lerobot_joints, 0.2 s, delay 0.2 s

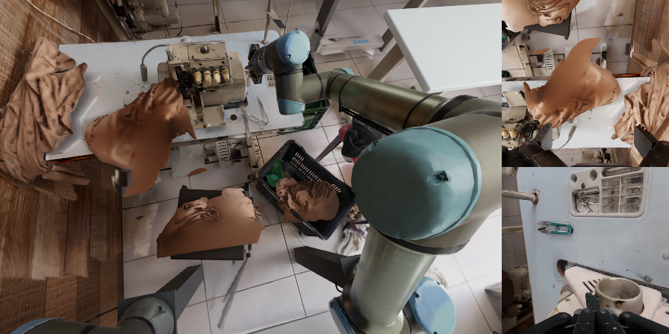R joints 98 -49 86 -167 -82 -84, 801 -61 114, 59 22 -77, -79 -3 -61, 0. L joints 73 -127 111 -103 -82 -14, 373 412 436, 49 0 -87, 0 100 0, 88. Camera 229 64 702, 29 -12 -95, -15 -99 8
{"right_j1.pos": 98.2, "right_j2.pos": -48.9, "right_j3.pos": 86.1, "right_j4.pos": -166.6, "right_j5.pos": -82.1, "right_j6.pos": -84.4, "right_grip.pos": 0, "left_j1.pos": 72.5, "left_j2.pos": -126.9, "left_j3.pos": 110.9, "left_j4.pos": -103.1, "left_j5.pos": -82.2, "left_j6.pos": -14.1, "left_grip.pos": 100}

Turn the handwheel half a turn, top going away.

{"right_j1.pos": 98.5, "right_j2.pos": -51.4, "right_j3.pos": 92.1, "right_j4.pos": -170.3, "right_j5.pos": -82.3, "right_j6.pos": -84.2, "right_grip.pos": 0, "left_j1.pos": 72.5, "left_j2.pos": -126.9, "left_j3.pos": 110.9, "left_j4.pos": -103.1, "left_j5.pos": -82.2, "left_j6.pos": -14.1, "left_grip.pos": 100}
